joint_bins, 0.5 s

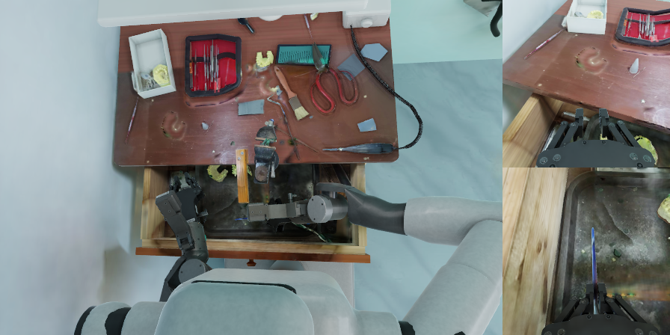R joints 48 38 -105 -106 31 24 12, 192 47 -103, -6 65 -76, 99 10 1, 6. L joints 49 24 26 -133 -13 3 53, 282 239 46, 86 31 -40, 34 -94 -1, 20. Camera 170 -70 973, 15 14 -98, 2 -99 -14

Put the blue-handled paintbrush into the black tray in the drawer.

121 113 127 145 127 124 125 0 128 128 128 128 128 128 128 72
